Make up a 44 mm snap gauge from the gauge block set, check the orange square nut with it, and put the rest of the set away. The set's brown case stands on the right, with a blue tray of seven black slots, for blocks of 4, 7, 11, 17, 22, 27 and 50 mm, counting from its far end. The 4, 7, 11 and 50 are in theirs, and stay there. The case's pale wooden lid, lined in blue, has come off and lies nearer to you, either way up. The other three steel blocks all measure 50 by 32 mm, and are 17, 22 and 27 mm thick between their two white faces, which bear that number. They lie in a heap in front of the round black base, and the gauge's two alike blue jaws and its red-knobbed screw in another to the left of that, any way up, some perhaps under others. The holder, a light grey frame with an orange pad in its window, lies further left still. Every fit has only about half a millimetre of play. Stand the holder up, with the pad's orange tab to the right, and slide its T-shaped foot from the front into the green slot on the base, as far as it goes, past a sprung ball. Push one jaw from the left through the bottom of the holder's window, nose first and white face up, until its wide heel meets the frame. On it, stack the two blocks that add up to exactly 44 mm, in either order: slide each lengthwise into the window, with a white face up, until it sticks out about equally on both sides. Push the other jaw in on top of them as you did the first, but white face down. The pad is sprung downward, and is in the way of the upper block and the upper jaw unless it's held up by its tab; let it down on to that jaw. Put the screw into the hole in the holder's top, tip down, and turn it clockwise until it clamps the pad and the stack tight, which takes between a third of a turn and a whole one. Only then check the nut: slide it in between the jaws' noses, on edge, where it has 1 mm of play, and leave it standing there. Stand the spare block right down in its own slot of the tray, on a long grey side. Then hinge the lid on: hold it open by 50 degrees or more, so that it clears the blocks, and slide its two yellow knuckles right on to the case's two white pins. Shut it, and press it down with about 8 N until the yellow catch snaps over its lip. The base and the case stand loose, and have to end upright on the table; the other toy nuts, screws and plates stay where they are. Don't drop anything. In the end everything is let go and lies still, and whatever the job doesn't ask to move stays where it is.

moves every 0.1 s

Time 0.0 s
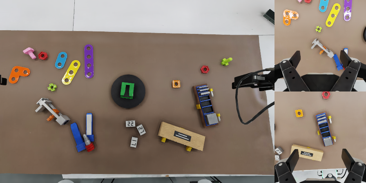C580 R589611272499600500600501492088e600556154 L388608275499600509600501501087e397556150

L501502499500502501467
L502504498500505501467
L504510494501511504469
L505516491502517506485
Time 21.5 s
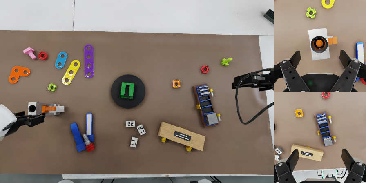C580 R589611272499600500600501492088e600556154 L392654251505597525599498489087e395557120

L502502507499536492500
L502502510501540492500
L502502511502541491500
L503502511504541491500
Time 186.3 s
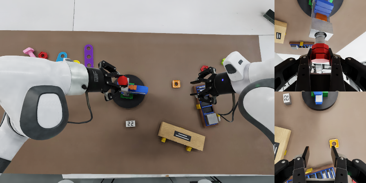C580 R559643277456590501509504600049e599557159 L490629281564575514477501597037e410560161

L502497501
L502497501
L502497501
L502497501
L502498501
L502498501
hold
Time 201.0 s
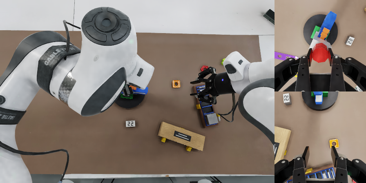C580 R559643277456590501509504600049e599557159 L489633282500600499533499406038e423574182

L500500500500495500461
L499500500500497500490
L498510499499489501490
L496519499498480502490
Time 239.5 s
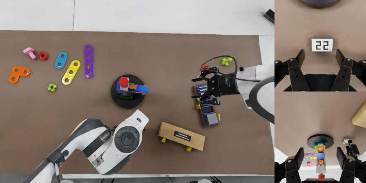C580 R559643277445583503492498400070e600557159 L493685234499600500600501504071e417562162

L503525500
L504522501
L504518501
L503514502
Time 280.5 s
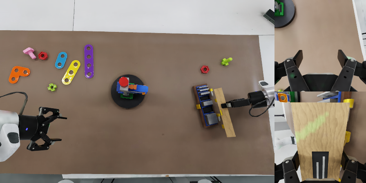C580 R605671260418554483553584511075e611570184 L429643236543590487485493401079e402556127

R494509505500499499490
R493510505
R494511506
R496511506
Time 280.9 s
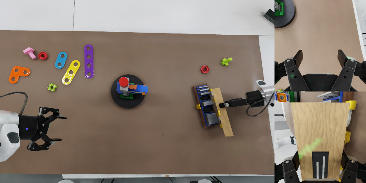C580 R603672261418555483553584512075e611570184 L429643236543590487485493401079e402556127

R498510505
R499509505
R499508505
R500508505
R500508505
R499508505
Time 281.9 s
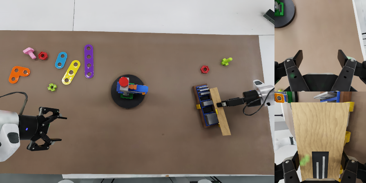C580 R602674262418555482554584511075e611571186 L429643236543590487485493401079e402556127

R502499502
R502499501
R502499500
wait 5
R500501502
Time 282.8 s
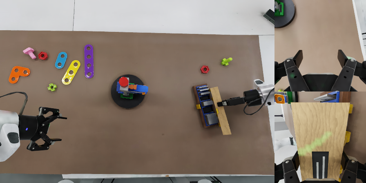C580 R603674262418555483554584511075e611571186 L429643236543590487485493401079e402556127

R499501505
R498501505
R498501504
R498501503
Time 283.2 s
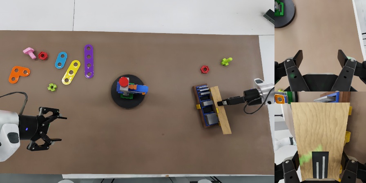C580 R603674263418555483554584512075e611572187 L429643236543590487485493401079e402556127

R498501502
R498501501
R498501501
R498501501
R498501501
R498501501
R498501501
R498501501
R498501501
R498501500
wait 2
R499501501
R499501502
R499501504
R498501506
R498501508
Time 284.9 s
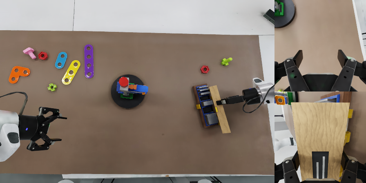C580 R602674264418554483553584511075e611572187 L429643236543590487485493401079e402556127

R500501509
R500501510
R499501511
R499501513
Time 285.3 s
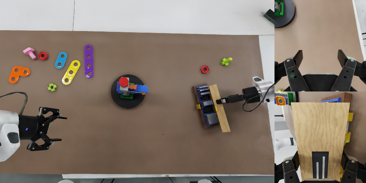C580 R602674266418555482553584512075e611573188 L429643236543590487485493401079e402556127

R498502514
R498502515501500500490
R499502514
R499502511
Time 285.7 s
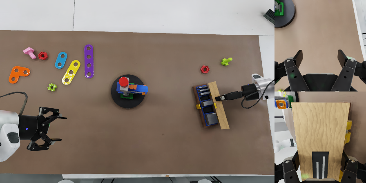C580 R601674269418555483553584512075e610574190 L429643236543590487485493401079e402556127

R500502509
R500502506
R501502504
R501502503
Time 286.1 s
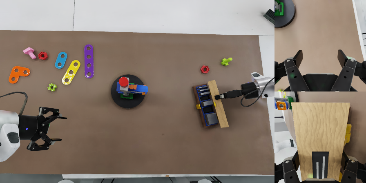C580 R600674271418555483554584512075e610575191 L429643236543590487485493401079e402556127

R501502502
R501502502
R501502502
R502502502
R501502502
R501503501501500498490
R500503501501500496490
R498505500502500492490
R496506500503500487490
R494508499504500481490
R492510498505500476490
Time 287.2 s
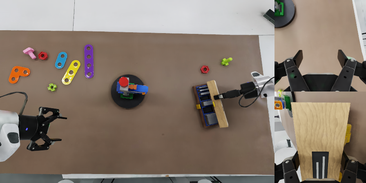C580 R600674271423561482559579513075e609573188 L429643236543590487485493401079e402556127

R491511498506501474490
R491511498507501473490
R492512498508501474490
R493512498508501474490
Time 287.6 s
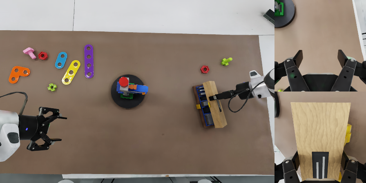C580 R597676270439578485576563516075e603567180 L429643236543590487485493401079e402556127

R493512499508501475490
R494513499508501476490
R495513499508501476490
R495513499507501476490
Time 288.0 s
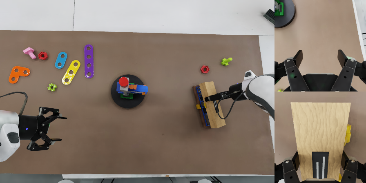C580 R596679270459590489588543519075e600563173 L429643236543590487485493401079e402556127

R496513499507500478490
R496512500507500479490
R497511501507500481490
R497511501507500482490
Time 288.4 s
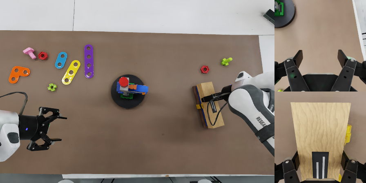C580 R595681270477597493595524520075e598561169 L429643236543590487485493401079e402556127

R498511502507500483490
R498510502506500484490
R498510503506500485490
R498511503506500486490
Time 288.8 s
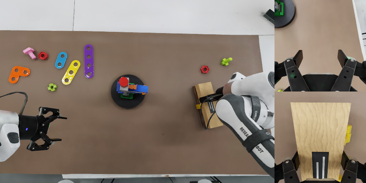C580 R594683269492600495597509521075e596560167 L429643236543590487485493401079e402556127

R498512503505500489490
R499514502505500491490
R499515502504499494490
R499517501504499495490
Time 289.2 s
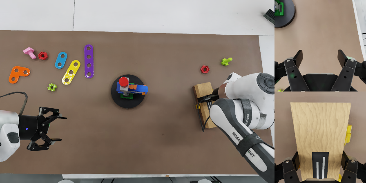C580 R594684269498600496598502521075e596560167 L429643236543590487485493401079e402556127

R499518501503499496490
R499519501503499496490
R499517501503500497490
R499515501503500497490
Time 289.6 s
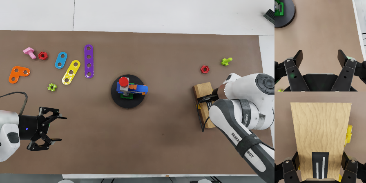C580 R594684269499600496598502521075e595560167 L429643236543590487485493401079e402556127

R499511502504500497490
R499507503504500498490
R499505503504500498490
R499504504504500498490
R499504504504500498490
R499504504504500498490
R499504504504500498490
R499504504504500498490
R499504504504500498490
R499504504504500498490
R499504504504500498490
R499504504504500498490
R500502502503500499514
R500500501501500499513
R501499500501500499513
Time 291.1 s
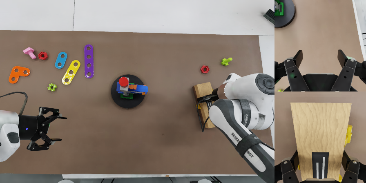C580 R594684269499600496598502521083e595560167 L429643236543590487485493401079e402556127

R501499499500500499510
R502496500
R502493500
R502487500
R502481500
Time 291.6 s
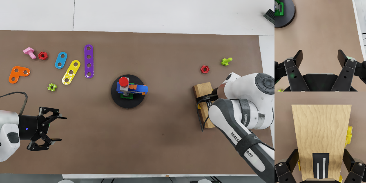C580 R594683270499600497598502520088e595560167 L429643236543590487485493401079e402556127

R502469498500499501500
R503458497
R503442495500500504500
R505430493501500506500
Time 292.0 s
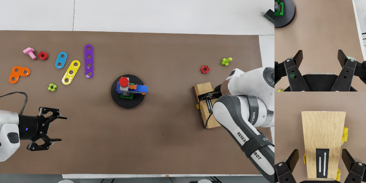C580 R593675272497600496598504520088e597559165 L429643236543590487485493401079e402556127

R507422492501500508500
R508420490501500510500
R507428490501500511500
R506437490501499511500
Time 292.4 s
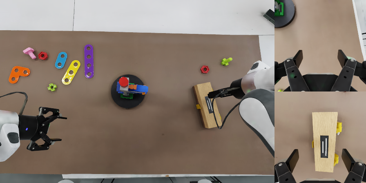C580 R593654272488599497598512518088e601557158 L429643236543590487485493401079e402556127

R507454491501498508500
R507467491501497506500
R506481491501497504500
R506488491500498503500
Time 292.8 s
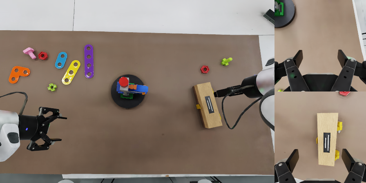C580 R592645272483599498597517518088e603556156 L429643236543590487485493401079e402556127

R507492490
R508492491
R508492491
R508492491
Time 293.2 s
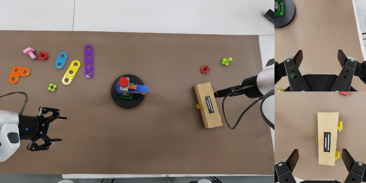C580 R593645272482598497597518519088e603556155 L429643236543590487485493401079e402556127

R507492492
R504493493
R502496495
R500500496
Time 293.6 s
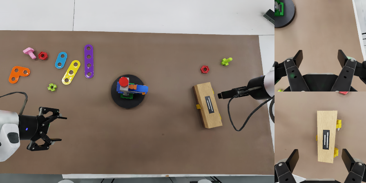C580 R594642270481598497596519520088e604556154 L429643236543590487485493401079e402556127

R499504497
R499505498
R499504500
R499502501
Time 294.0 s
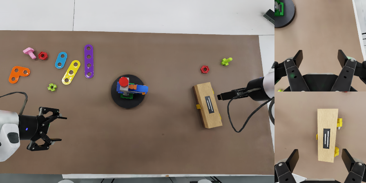C580 R594643269481598496596520520088e604555153 L429643236543590487485493401079e402556127

R499500503
R499500503
R499500502
hold
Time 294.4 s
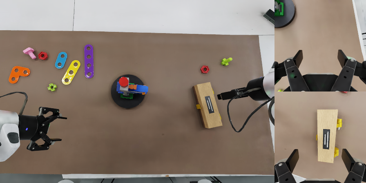C580 R594643270481598497596519520088e604555153 L429643236543590487485493401079e402556127

hold
hold
hold
hold
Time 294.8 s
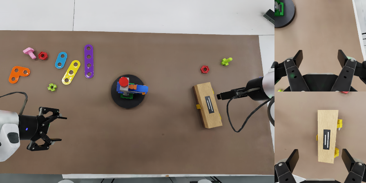C580 R594643270481598497596519520088e604555153 L429643236543590487485493401079e402556127

hold
hold
hold
hold
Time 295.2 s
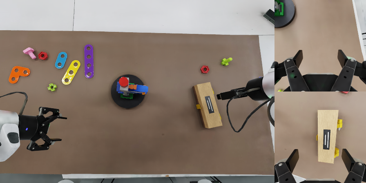C580 R594643270481598497596519520088e604555153 L429643236543590487485493401079e402556127

hold
hold
hold
hold
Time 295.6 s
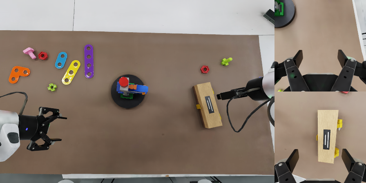C580 R594643270481598497596519520088e604555153 L429643236543590487485493401079e402556127

hold
hold
hold
hold
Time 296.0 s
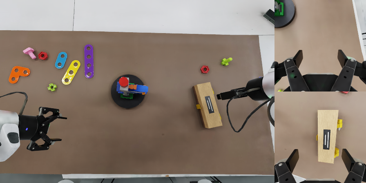C580 R594643270481598497596519520088e604555153 L429643236543590487485493401079e402556127

done
